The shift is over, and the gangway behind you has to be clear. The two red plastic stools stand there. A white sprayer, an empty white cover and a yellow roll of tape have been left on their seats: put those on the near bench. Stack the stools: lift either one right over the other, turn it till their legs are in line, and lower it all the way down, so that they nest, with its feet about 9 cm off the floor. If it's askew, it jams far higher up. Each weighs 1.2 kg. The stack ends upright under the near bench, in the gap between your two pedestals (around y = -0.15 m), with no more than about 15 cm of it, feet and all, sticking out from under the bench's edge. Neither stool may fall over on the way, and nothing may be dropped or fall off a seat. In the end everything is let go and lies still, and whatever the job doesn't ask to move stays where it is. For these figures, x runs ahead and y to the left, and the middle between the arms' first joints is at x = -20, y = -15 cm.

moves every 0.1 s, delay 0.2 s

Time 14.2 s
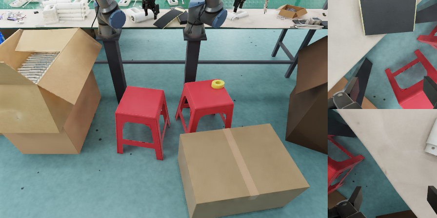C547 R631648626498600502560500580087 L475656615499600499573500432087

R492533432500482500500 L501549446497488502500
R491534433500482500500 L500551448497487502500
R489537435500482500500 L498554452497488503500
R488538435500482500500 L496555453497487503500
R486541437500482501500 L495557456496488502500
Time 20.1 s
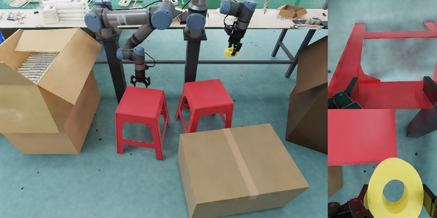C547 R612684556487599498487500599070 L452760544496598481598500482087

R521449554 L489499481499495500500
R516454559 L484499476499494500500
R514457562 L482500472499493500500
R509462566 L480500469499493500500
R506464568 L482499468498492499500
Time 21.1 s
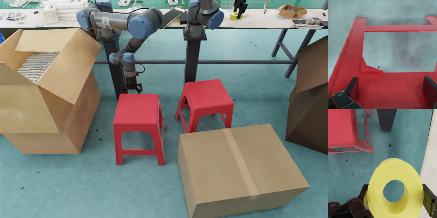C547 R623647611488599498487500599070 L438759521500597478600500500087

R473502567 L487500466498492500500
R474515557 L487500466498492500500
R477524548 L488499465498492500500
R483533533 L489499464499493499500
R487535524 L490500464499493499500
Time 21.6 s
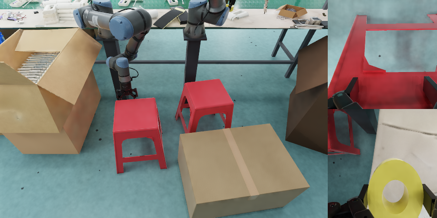C547 R612647640488599498487500599070 L431760506502597476599501512087

R492534514 L491500463499493499500
R495532509 L491500464498492500500
R497528504 L492499464498492500500
R498526503 L493500466499493500500
R499522501 L496499471499494499500
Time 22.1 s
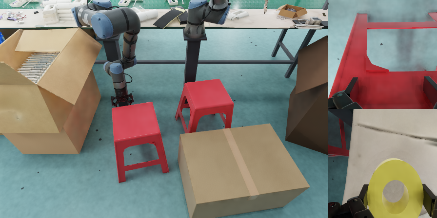C547 R608662649488599498487500599070 L427759490506597474597500523087

R499521501 L497499477499495499500
R499513500500500500517 L499499488
R499507500500500500517 L500500494
R500500501500500500517
R500500500500500500512
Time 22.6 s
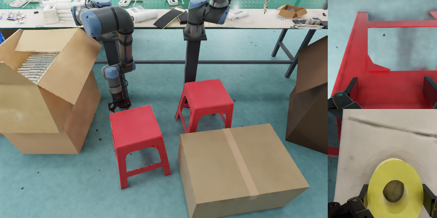C547 R608671649488599498487500599072 L424759480508596474595500531087

hold
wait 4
R500489500 L499498507
R500478500 L496496513
R501459500 L499491523500498500500
R502449498 L503488526499496500500
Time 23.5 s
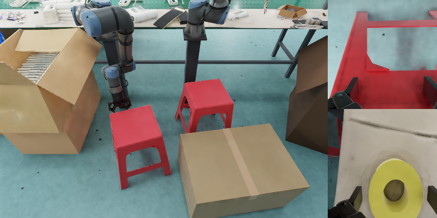C547 R607669649488599498487500599087 L425759481509596473595500531087

R510441488501500499500 L517482527497491499500
R518443477501500497500 L527478522495487498500
R530454461501500496500 L538475520494483497500
R536466452500500495500 L542474519493482497500
R540484441500499495500 L545473519493481496500
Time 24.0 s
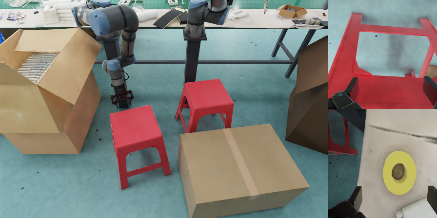C547 R612647644490599499487500599087 L431752491514595471591500542087

R539493438501499494500 L545472519494481496500
R534508434501498496500 L546473519494480495500
R529516433501499497500 L548475518494480495500
R523528432500498499500 L550479518494479494494
R519532433500498499500 L551482517495479494494
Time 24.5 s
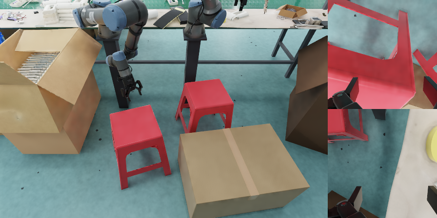C547 R628642617497600500485500599087 L451740500529590468574500567087

R514539436500497500495 L553487515495479493494
R511542437500497501495 L555490513495478493500
R508547441499497503494 L555496512495478492500
R506550443499498506500 L555501512496478492500
R503555448498498509500 L555507509496479491500
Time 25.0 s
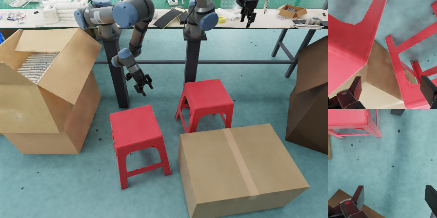C547 R636658588498600500482500598082 L475734507548584474548500588080

R502558449498499511500 L554511508497479491500
R500561454497499513500 L552517507498479492500
R498562456497500514500 L552519506499479492500
R496564461497500516500 L550523504499481492495
R495566462496500518500 L548525504499482491495
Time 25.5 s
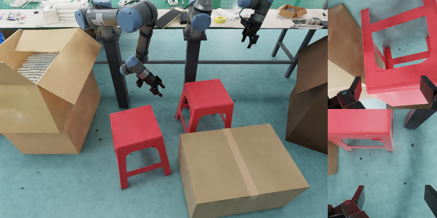C547 R637683565482598496479500598081 L499738511566575489517500599080

R494568465496500519500 L544531504500483491495
R492568467496500520500 L543534504501484491500
R490569470496501521495 L535539503501488492500
R490569471496501521495 L529539502501491493500
R490570472496501520495 L519537502501494494500
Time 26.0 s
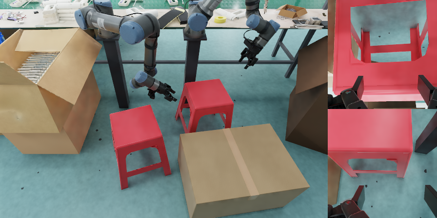C547 R634713549455589491479500598081 L521750512576564508489500599075

R490571472496500520500 L514533502501496495500
R489571475496500519500 L506526501501499497500
R488571477496501518500 L503520500
R487565482497501515500 L501510500
R488559485498501513500 L500505500
